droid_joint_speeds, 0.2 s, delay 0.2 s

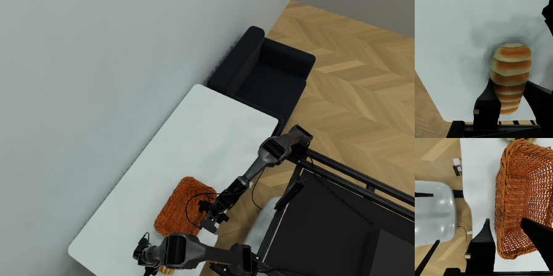R joints 71 141 -113 -13 52 -15, 205 201 120, 26 17 -95, 96 3 27, 64. L joints 28 130 -65 2 30 25, 302 464 18, -2 -1 -100, -1 -100 1, 55. Camera 70 439 1280, 25 -43 -86, -86 -50 0

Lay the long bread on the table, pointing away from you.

[0.00, 0.00, 0.00, 0.00, 0.00, 0.00, 0.36, 0.00, 0.00, 0.00, 0.00, 0.00, 0.00, 0.46]
